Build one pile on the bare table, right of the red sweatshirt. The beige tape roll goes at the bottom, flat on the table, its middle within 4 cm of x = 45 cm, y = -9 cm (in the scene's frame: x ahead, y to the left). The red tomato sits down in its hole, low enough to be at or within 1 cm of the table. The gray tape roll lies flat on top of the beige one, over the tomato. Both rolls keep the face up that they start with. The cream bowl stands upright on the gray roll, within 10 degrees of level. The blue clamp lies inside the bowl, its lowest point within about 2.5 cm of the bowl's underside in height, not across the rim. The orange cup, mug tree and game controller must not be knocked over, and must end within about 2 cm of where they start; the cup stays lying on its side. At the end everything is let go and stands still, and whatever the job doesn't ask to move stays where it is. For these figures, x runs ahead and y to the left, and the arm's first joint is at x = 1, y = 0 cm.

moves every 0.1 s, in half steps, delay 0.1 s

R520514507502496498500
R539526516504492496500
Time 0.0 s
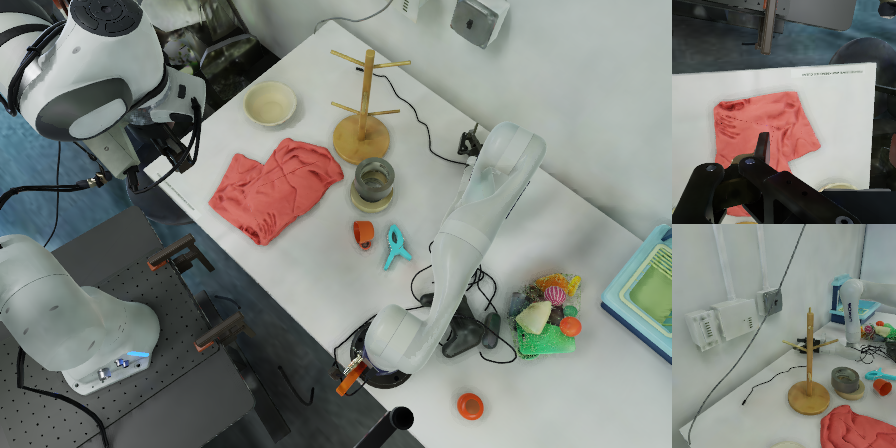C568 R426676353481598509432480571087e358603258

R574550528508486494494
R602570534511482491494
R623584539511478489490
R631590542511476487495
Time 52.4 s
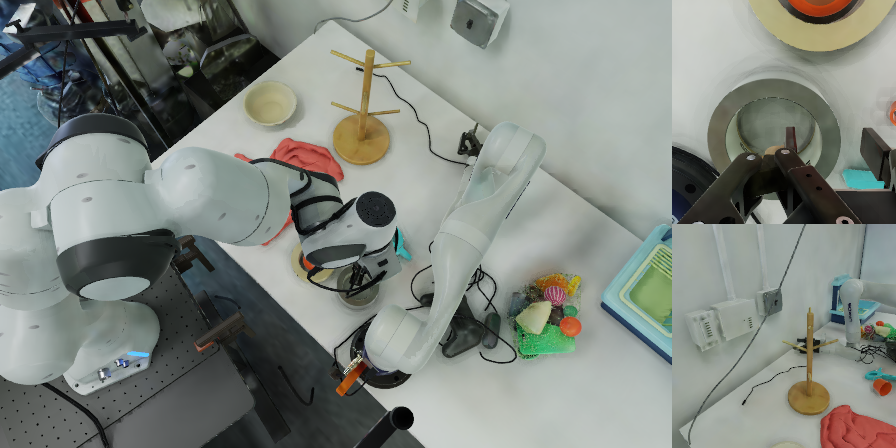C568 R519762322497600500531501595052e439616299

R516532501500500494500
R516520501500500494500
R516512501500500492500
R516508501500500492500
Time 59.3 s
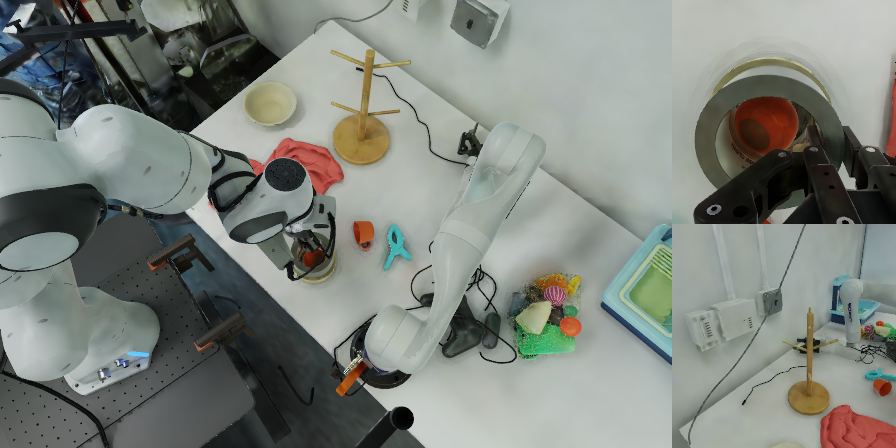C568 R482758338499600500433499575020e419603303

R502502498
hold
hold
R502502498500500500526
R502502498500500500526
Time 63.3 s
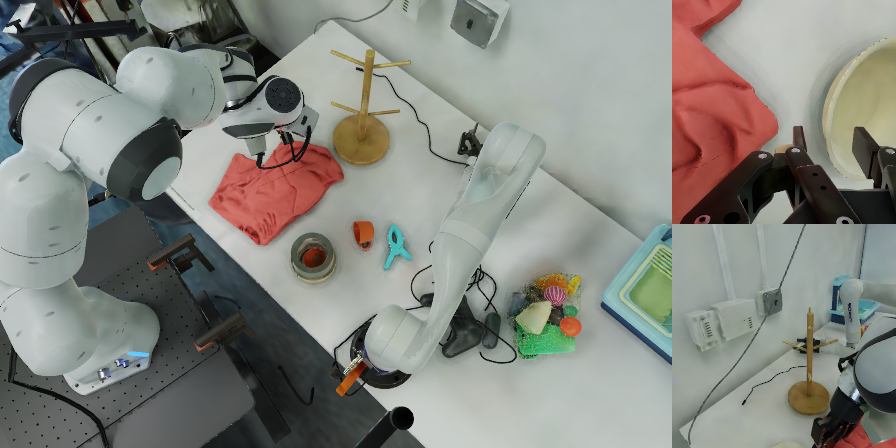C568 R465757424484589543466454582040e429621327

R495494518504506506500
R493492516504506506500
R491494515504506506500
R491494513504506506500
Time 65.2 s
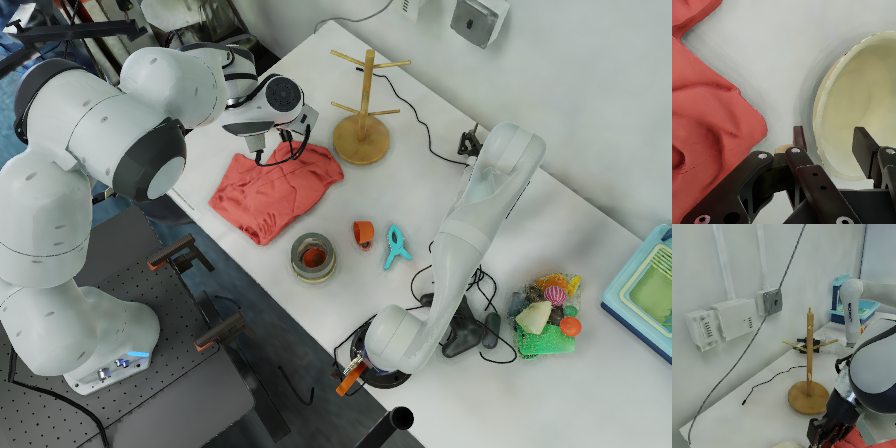C568 R464756427483588545469452582040e429622328

hold
R498510506
R495522514
R493532520
R492540527
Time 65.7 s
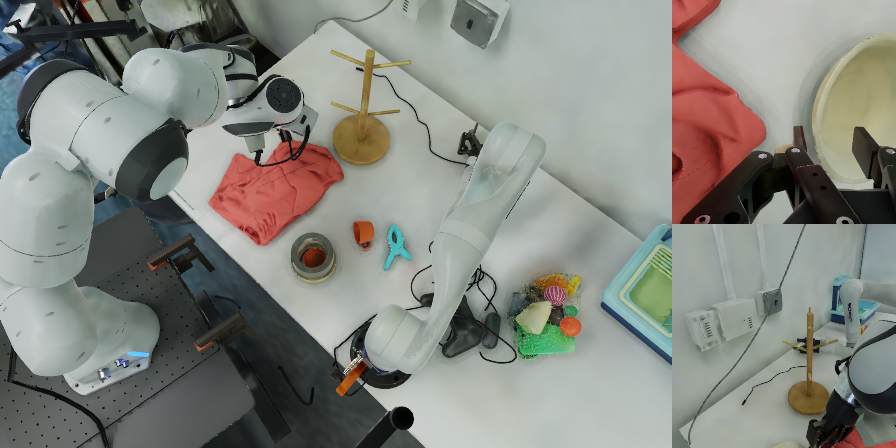C568 R463757427483588545469452582040e430623328

R494546526
R496548526
R497544524
R497540522
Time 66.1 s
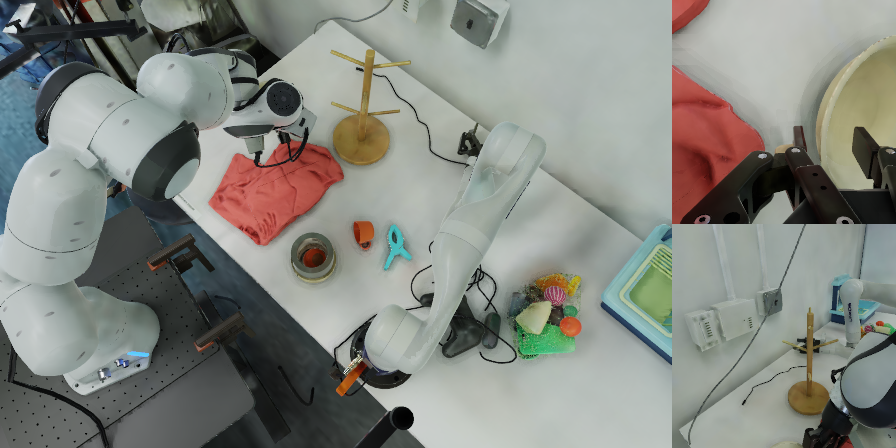C568 R462763430482587545471451582040e432627331

R499526516
R501516512
R502506508
R502502506
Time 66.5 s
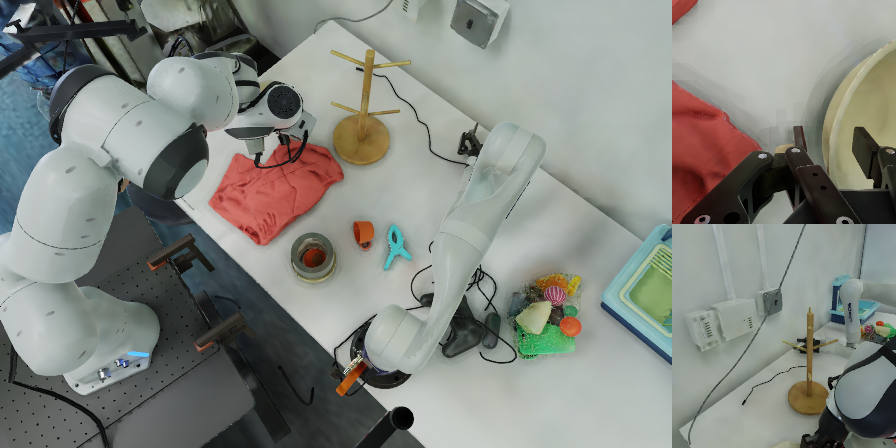C568 R462767432482587546472451582040e434630333

R502500504
R500502504
R500502502500496496460
R500502502500496496460
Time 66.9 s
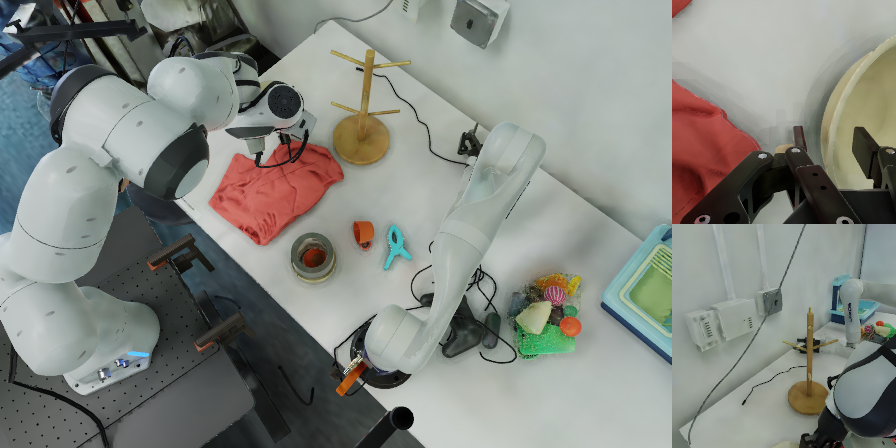C568 R462767432482587546472451582038e434631333

R498502502500496496462
R498504502500496496471
R498504502500496496481
R500504502500496496490
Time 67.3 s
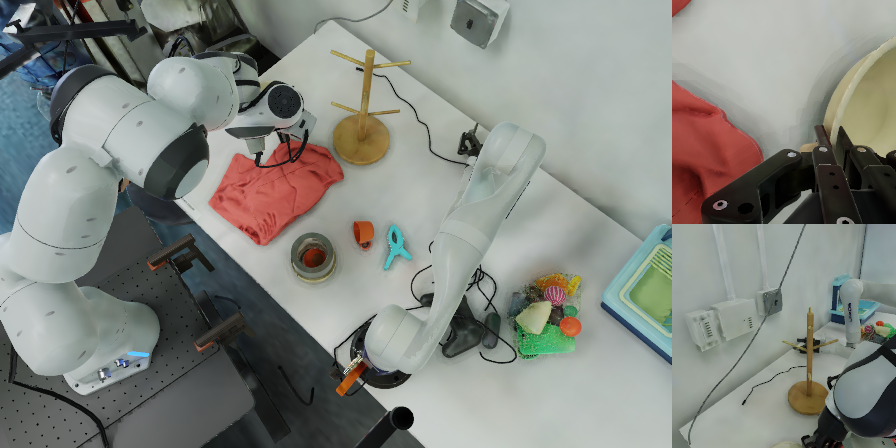C568 R462767432482587546472451582008e434631333

R500504502500496496493
R500504502500496496493
R500504502500496496493
hold
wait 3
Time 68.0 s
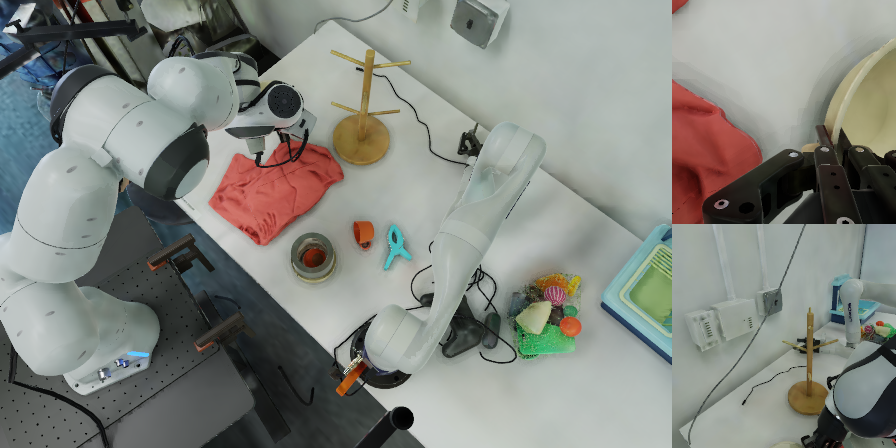C568 R462767432482587546471451582007e434631333

R502480496496498496493
R503456492494498494493
R512420469489490491493
R519386447485482489493
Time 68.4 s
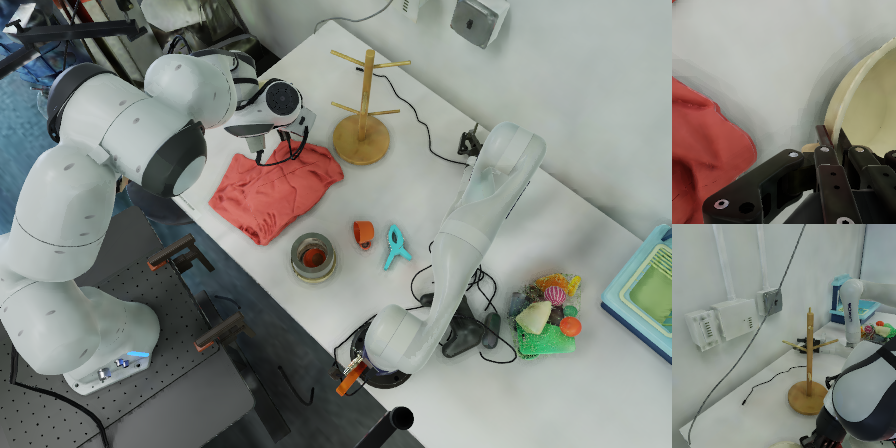C568 R462766433484588545467452581007e432629333

R524380404481466489493
R528386366477454489493
R530408336477442489493
R529428322477436491493
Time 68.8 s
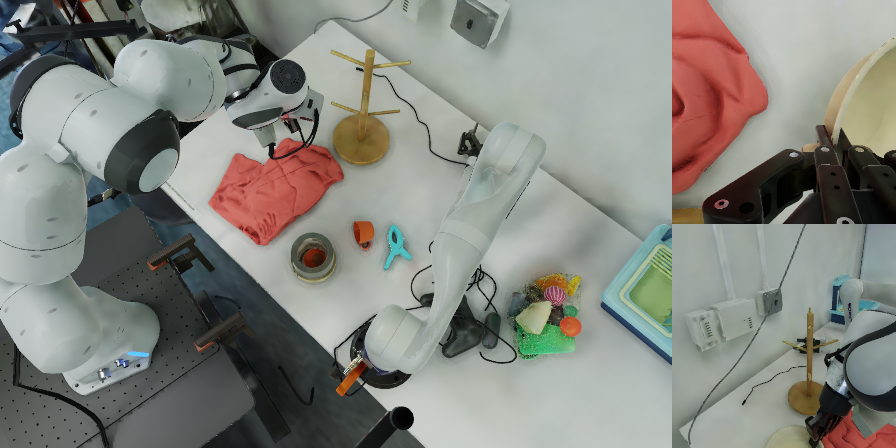C568 R469753426484592537449461576007e427620329

R531440318480432495493
R533446320480430499493
R537446323482430503493
R540446329484432507493
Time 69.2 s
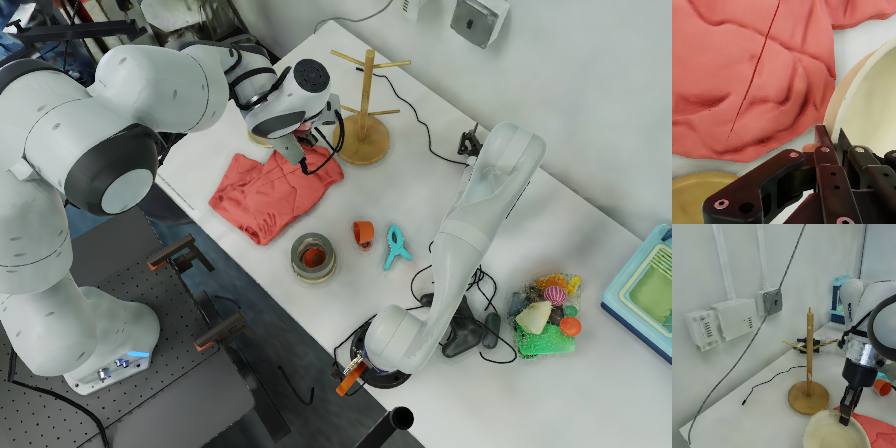C568 R476746403478595522424470557007e425613319

R542444335485432511493
R548444341487434513493
R553442346489434515493
R555442350491434519493
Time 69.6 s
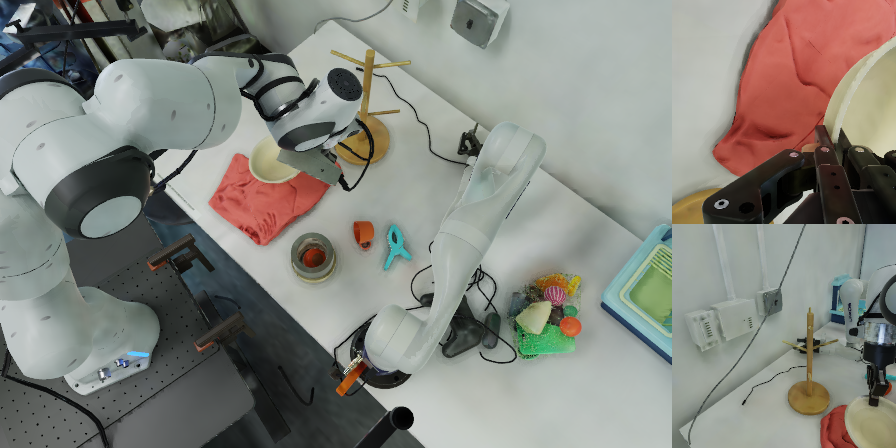C568 R484741381470595507409470529007e427611313

R555440350493434522493
R557442352495434524493
R559446356498436526493
R561448360500438528493
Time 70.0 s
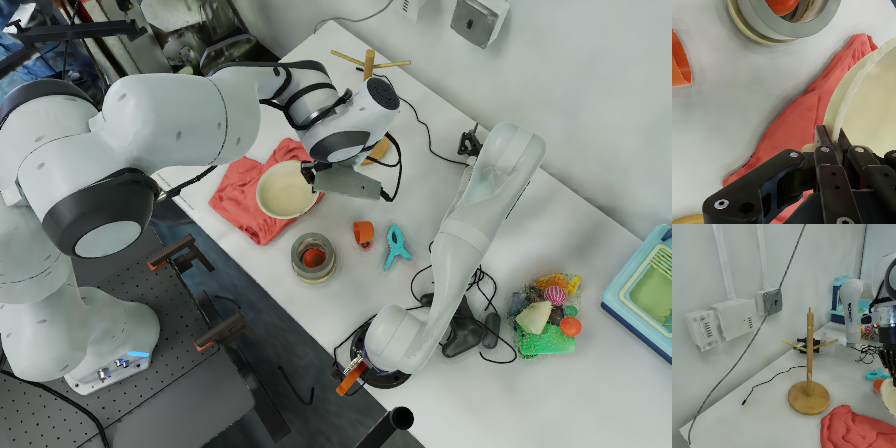C568 R493733360462592493407462497007e430611308

R556470374500444530493
R551490387500450528493
R537522416499464522493
R522544441499478518493
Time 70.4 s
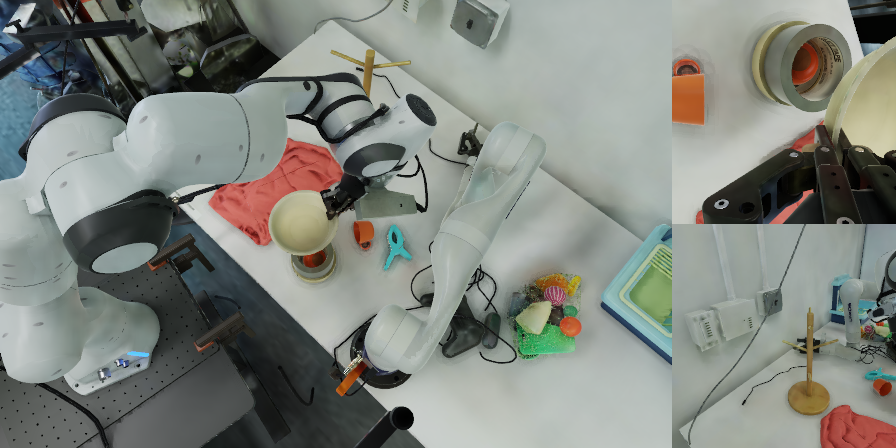C568 R502731342456588482417453471007e436615306

R510552463497488512493
R503548476497494510493
R503540482496496506493
R507532484
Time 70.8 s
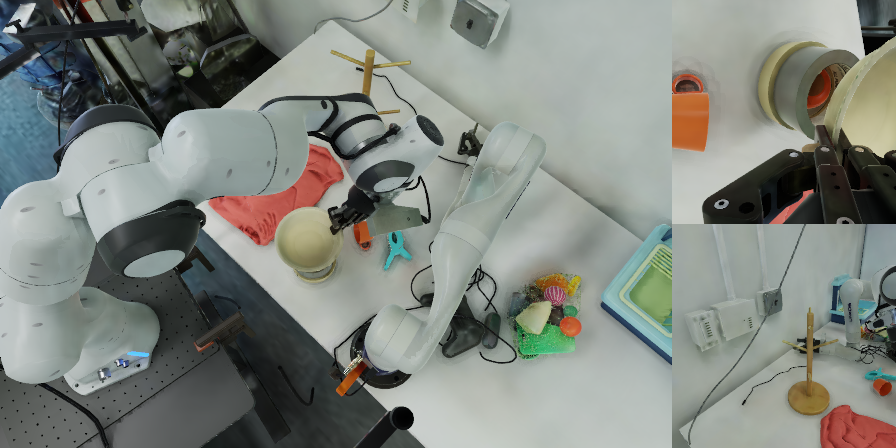C568 R503741338451585479423447465007e442621307

R509524483
R509520485
R507516486
R507512484
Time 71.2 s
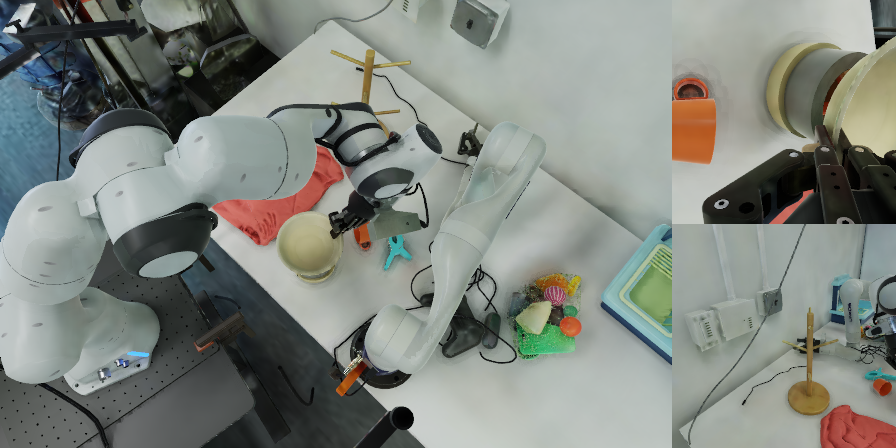C568 R503746338451585479423447464007e445624307

R507504484
R507496484
R507492484
R507488484
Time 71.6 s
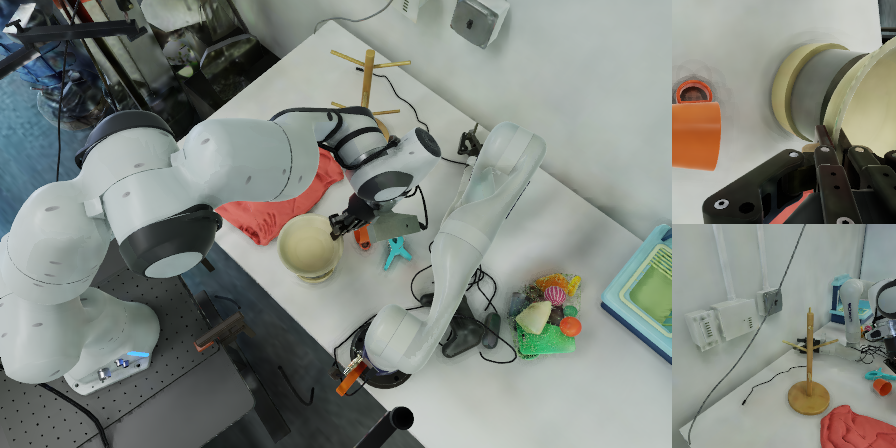C568 R503748338451585479423447464007e446625308

R505488484
R505490484
R505490484
R505490484
R505490484
R505490484
R505490484
R503490486
R501490488
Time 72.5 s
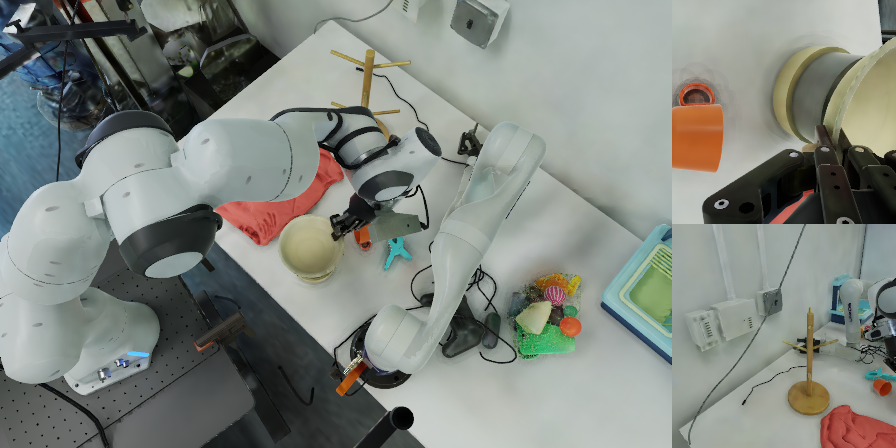C568 R504748338452585478423447464007e446625307

R497490490
R496492494
R494492496
R492492498
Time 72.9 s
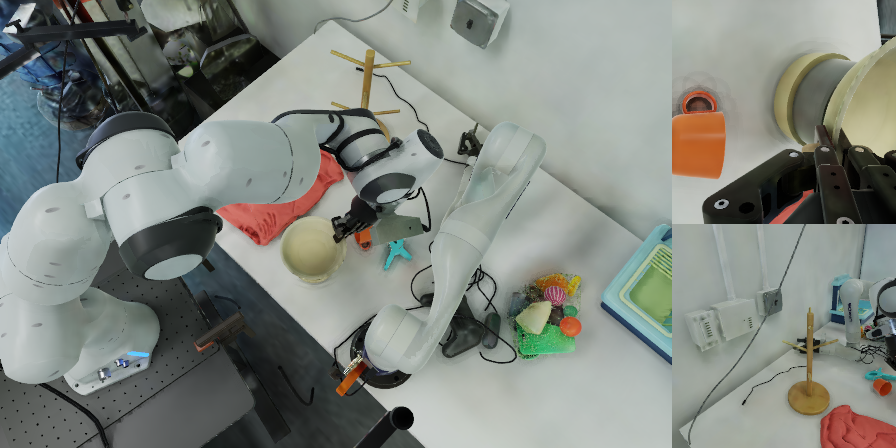C568 R505748336452585478423447465007e446625307

R492492500
R492492500
R492492500
R492492500
R492492500
R492492500
R494492500
R494492500
R496494500
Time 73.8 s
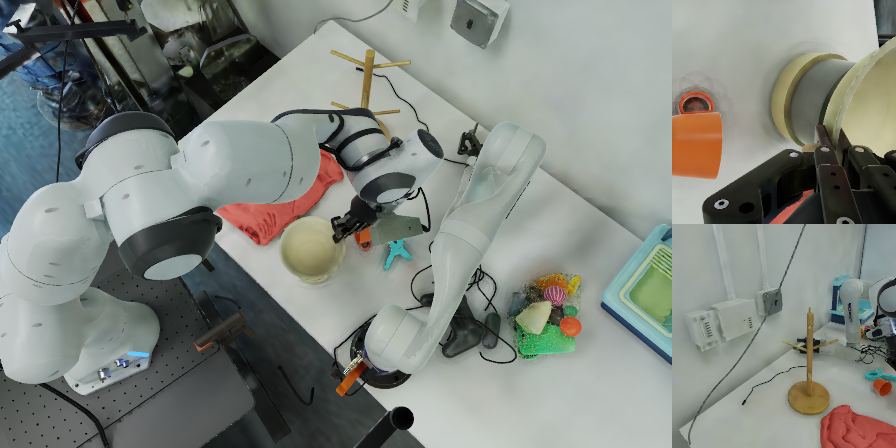C568 R504748336452585478423447465007e446625307

R496498500
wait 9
R498504498
R498510500
R500510500500502498528
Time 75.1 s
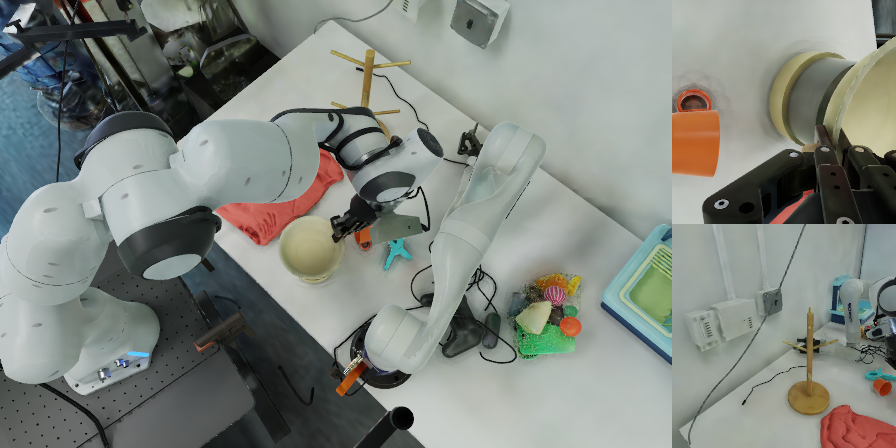C568 R504747336451584478423446465007e446625307

R500508500500502498528
R502508500500502498527
R502508502500502498519
R502508502500502498510
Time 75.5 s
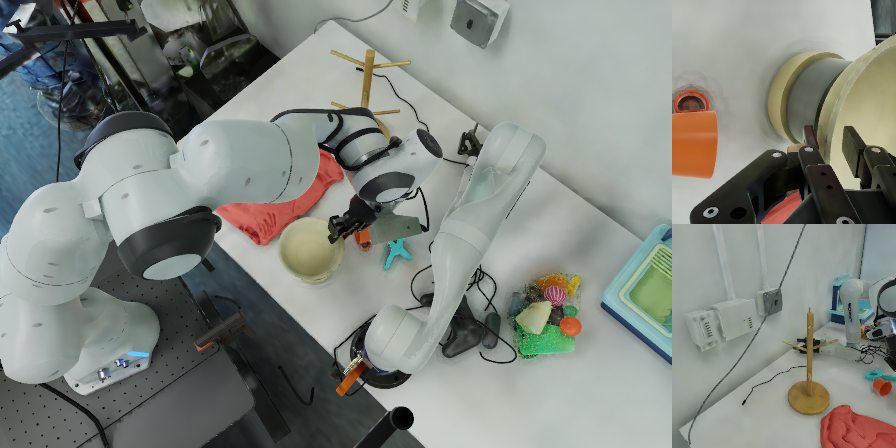C568 R503747336451584478424446465030e446625307

R502508502
R502508502
R502508502
R504508502
R504506502
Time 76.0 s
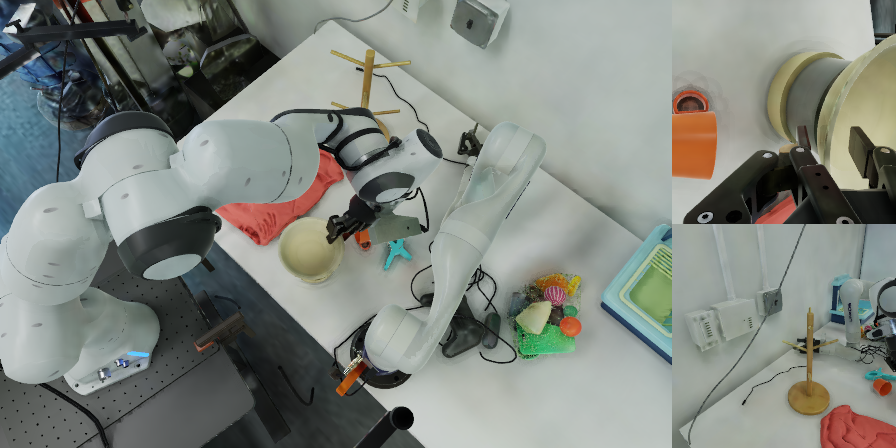C568 R503747336451584478423446465035e445625307

R504506502
R504506502
R514480505
R523452509
R540418524502496494500
R552390537502490492500
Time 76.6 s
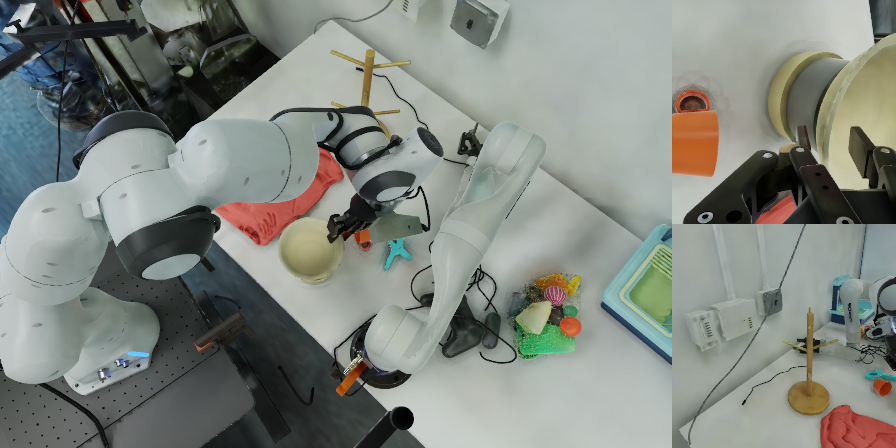C568 R505744337452585478423447465035e445624307

R552420557501476484500
R546462571501464478500
R542512570498456472500
R548546563498452468500
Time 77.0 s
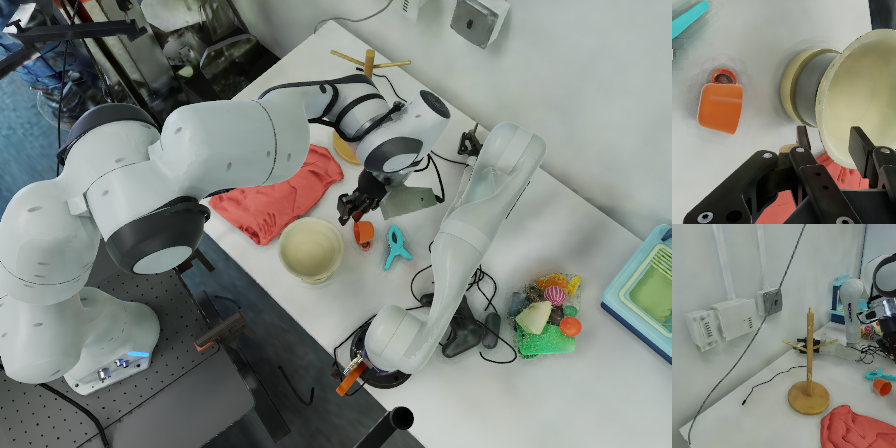C568 R511733344462589474422454458035e442622308

R572554534502458462500
R590552504503466458500
R614548469505472456500
R627544444507476453500
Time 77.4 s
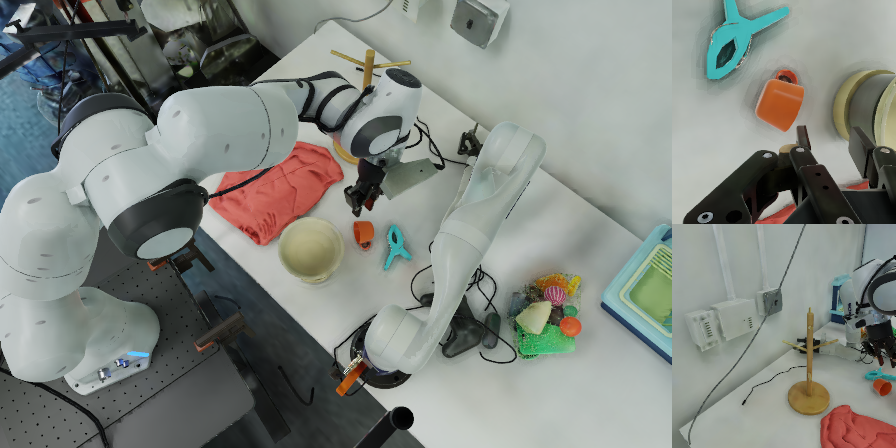C568 R521740350487594468424470443035e441622312

R620558436505472458500
R608574437502466462500
R585582449502468470500
R570588460504472474500
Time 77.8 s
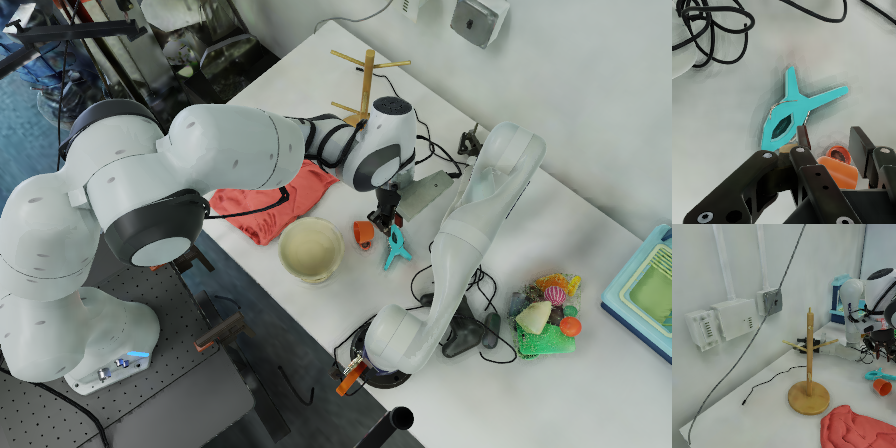C568 R539747341512595470427488433035e442623310

R554574471507482480500
R545558477509490483500
R531536488507496490500
R522518497506498494500
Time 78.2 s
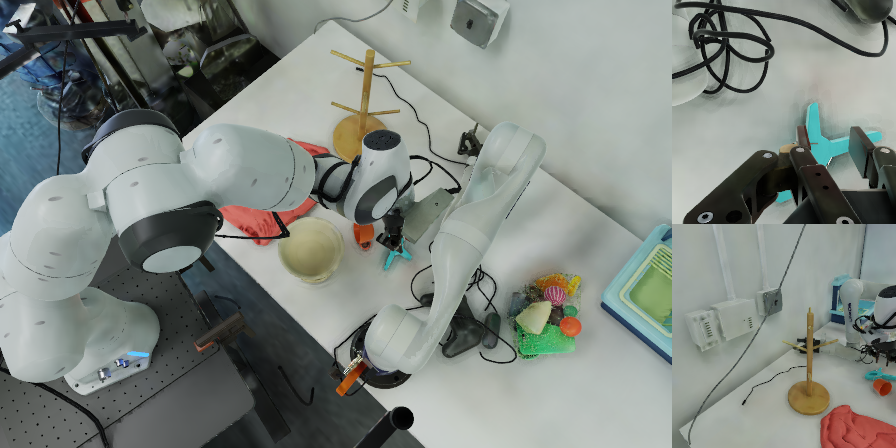C568 R546758335524594474432497426035e446627309

R514508501
R512504503
R510504501
R510504501
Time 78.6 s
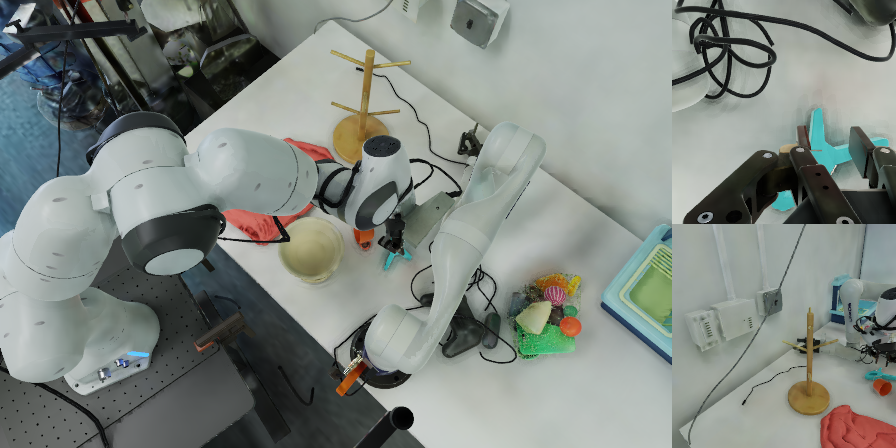C568 R547759335525594476432499426035e447627309

R510506501
R510506501
R510506501
R510506501
R510506501
R510506499
R508506498
R506504500
